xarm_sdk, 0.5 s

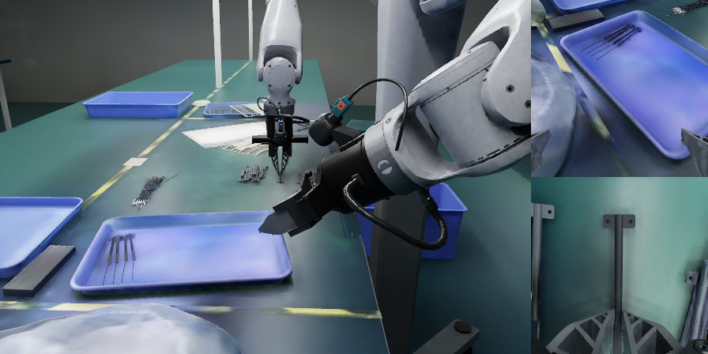R 278 -104 13, 0 0 -100, 100 8 0, 4. L 238 503 162, 69 -40 -61, -47 -88 4, 83. Camera 221 1009 398, 8 -94 -34, -100 -8 -1
right.set_servo_cartesian([277.6, -103.9, 12.5, 179.8, -0.1, 94.8])
right.set_gripper_position(37)
left.set_servo_cartesian([237.8, 502.9, 162.0, 176.2, -52.6, -25.3])
left.set_gripper_position(850)

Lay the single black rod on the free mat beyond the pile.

right.set_servo_cartesian([286.2, -102.8, 46.9, 180.2, 0.0, 92.7])
right.set_gripper_position(0)
